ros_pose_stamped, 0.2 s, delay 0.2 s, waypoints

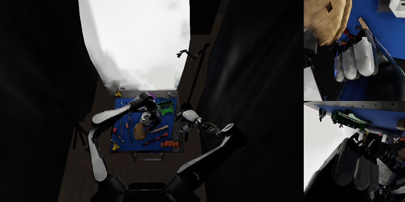R 382 -205 68, -20 91 -37, -96 -25 -10, 59, tips 46 115 68, 49 32 75, 27 75 4, 40 74 -11, 54 71 -26. L 323 11 113, -93 16 -34, 18 -62 -76, 15, tips 31 -95 69, 28 -55 72, 13 -73 13, 26 -76 -3, 41 -77 -15. Camera -139 -24 1206, 53 0 -85, 0 -100 0
right_pose: {position: {x: 0.3822, y: -0.2050, z: 0.0675}, orientation: {x: -0.672, y: 0.483, z: 0.418, w: 0.374}}
right_gripper: {position: 0.0585}
right_thumb: {thumb_x: 0.0456, thumb_y: 0.1151, thumb_z: 0.0679}
right_index: {index_x: 0.0485, index_y: 0.0317, index_z: 0.0753}
right_middle: {middle_x: 0.0272, middle_y: 0.0748, middle_z: 0.0035}
right_ring: {ring_x: 0.0402, ring_y: 0.0744, ring_z: -0.0109}
right_little: {little_x: 0.0539, little_y: 0.0710, little_z: -0.0258}
left_pose: {position: {x: 0.3225, y: 0.0114, z: 0.1129}, orientation: {x: -0.758, y: -0.312, z: 0.486, w: 0.304}}
left_gripper: {position: 0.0150}
left_thumb: {thumb_x: 0.0310, thumb_y: -0.0946, thumb_z: 0.0693}
left_index: {index_x: 0.0278, index_y: -0.0553, index_z: 0.0721}
left_middle: {middle_x: 0.0132, middle_y: -0.0729, middle_z: 0.0134}
left_ring: {ring_x: 0.0263, ring_y: -0.0762, ring_z: -0.0025}
left_little: {little_x: 0.0414, little_y: -0.0769, little_z: -0.0145}

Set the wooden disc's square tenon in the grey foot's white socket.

right_pose: {position: {x: 0.4042, y: -0.2031, z: 0.0715}, orientation: {x: -0.569, y: 0.571, z: 0.457, w: 0.376}}
right_gripper: {position: 0.0255}
right_thumb: {thumb_x: 0.0470, thumb_y: 0.1005, thumb_z: 0.0658}
right_index: {index_x: 0.0492, index_y: 0.0457, index_z: 0.0721}
left_pose: {position: {x: 0.3385, y: 0.0114, z: 0.1249}, orientation: {x: -0.682, y: -0.399, z: 0.567, w: 0.233}}
left_gripper: {position: 0.0000}
